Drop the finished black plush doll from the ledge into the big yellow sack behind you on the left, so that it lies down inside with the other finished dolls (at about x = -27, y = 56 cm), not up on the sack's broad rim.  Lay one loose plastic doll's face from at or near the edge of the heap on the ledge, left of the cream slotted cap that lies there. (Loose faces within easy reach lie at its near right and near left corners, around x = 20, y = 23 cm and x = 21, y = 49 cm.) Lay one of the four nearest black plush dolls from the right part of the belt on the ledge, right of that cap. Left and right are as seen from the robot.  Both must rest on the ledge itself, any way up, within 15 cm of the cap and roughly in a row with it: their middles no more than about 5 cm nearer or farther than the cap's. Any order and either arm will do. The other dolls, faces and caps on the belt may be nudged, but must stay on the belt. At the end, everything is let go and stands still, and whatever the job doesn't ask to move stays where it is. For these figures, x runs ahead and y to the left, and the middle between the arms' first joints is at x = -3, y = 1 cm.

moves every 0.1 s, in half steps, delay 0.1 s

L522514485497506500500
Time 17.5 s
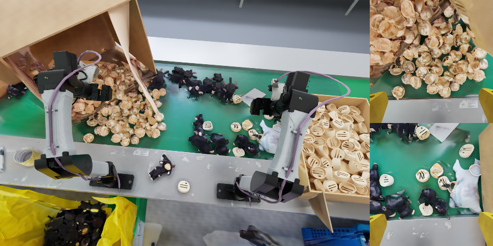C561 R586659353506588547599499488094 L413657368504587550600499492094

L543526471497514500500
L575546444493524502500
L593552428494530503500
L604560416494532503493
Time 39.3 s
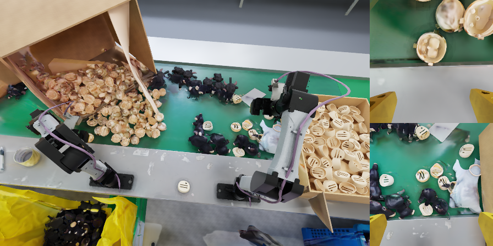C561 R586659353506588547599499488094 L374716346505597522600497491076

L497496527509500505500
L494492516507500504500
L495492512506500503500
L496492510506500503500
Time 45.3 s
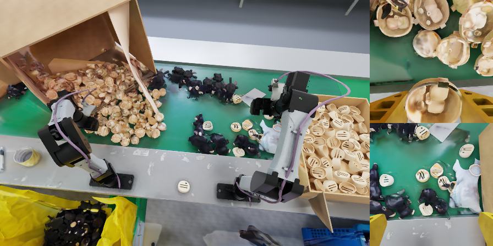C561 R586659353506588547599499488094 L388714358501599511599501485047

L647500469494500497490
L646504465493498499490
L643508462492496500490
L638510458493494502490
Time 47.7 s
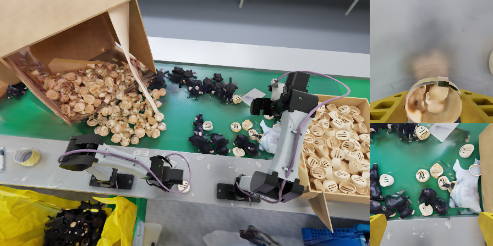C561 R586659353506588547599499488094 L479728294504600505590498457047

L489518512507498504490
L486518512506498505490
L485518513507498507490
L486516512506498505490
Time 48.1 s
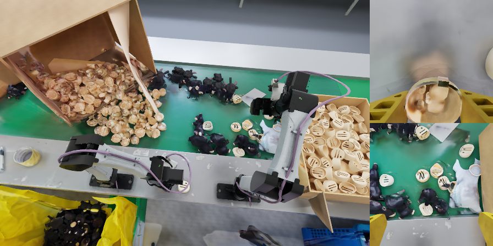C561 R586659353506588547599499488094 L479729294505600505590498457047

L492510509
L496504504
hold
hold
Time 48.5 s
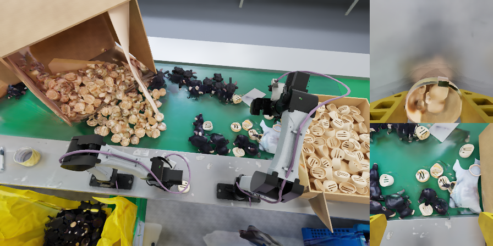C561 R586659353506588547599499488094 L478730295503600508591500458047

hold
hold
R478514504497500500500 L500500500500502500519
R454530506496500502500 L500500500500502500519
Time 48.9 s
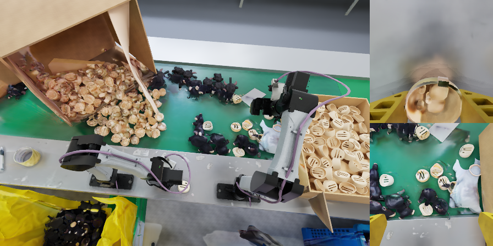C561 R586659353507588547599499488094 L478730295503600508591500458047

R420554511492500500500 L500500500500502500517
R400566514492504500500
R393574519492508500500 L500474500
R394578525494514500500 L500450500
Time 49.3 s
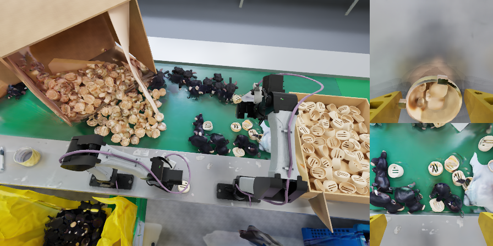C561 R571669353502592540600499496094 L478730295503600508591501458064

R396582527494518500500 L496410504
R394588533494518500500 L498376509501500496500
R395596534493518502491 L472366537507502495500
R395600534493518502491 L439376564513500498500
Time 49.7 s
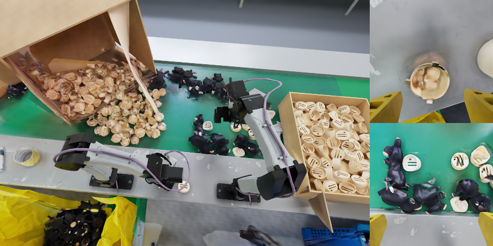C561 R551683355502595533600499497093 L479718295507599508591497458064

R401598534494516500488 L417400579516502504500
R405596533496516502493 L417416576517504505500
R421588528496514502491 L436436558514508505500
R433580523497512500494 L453448546513508504500
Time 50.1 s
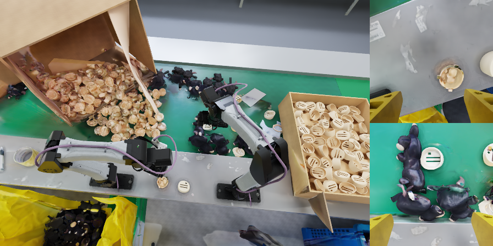C561 R534699358503597525600498495079 L470703307509599515592498461064

R453562519500510500493 L471464525509510502500
R465552514500508500495 L487474515504508501500
R483532509501508499500 L495480506503506500500
R493520505500506497500 L502482504
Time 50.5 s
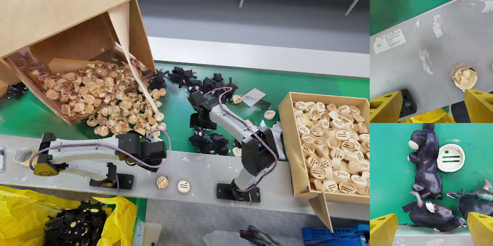C561 R526709361502597524600500492071 L465700311507598518591502458064

R500512500 L504482504
R503510497 L504482504503502494500
R504510498 L504486504
R504512498 L500492503
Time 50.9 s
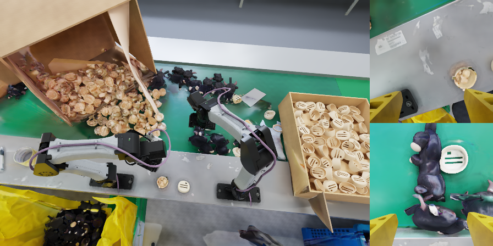C561 R525709361502597524600500491071 L465699311508598519590501457064

R504510498 L500494500
R503506497
R503504497
hold
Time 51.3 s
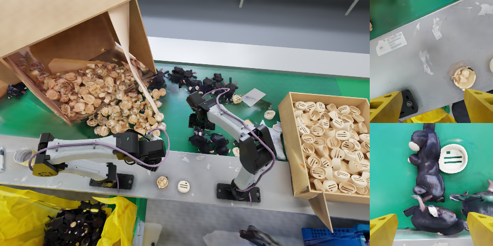C561 R525710361504597524600499490071 L465698311508598519590501457064

R504502498
hold
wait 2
R498518511485500502500
R497536521468500503500
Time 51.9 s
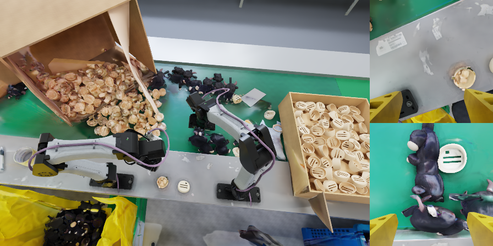C561 R525711361504597523599498490071 L465698311508598519590501457064

R490562529456498506500
R493572526454498509500
R493574507466496510500
R491568495479494508500
